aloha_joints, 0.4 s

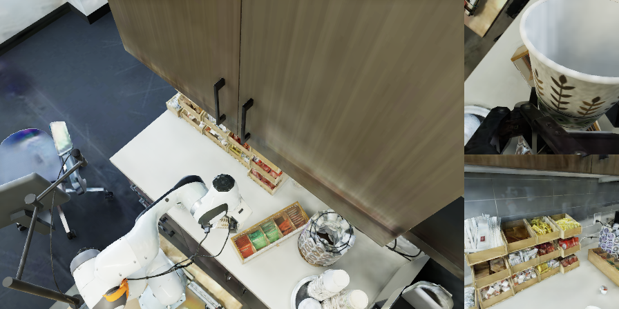R joints -15 -43 1 -140 -5 102 36, 331 -102 309, 3 -11 -99, 77 64 -5, 68. Camera -15 -375 1722, 35 29 -89, 64 -77 0
[-0.263, -0.754, 0.021, -2.447, -0.084, 1.777, 0.637, 0.78]

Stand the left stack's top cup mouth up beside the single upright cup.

[-0.133, -0.351, -0.036, -2.324, 0.252, 1.572, 0.530, 0.77]
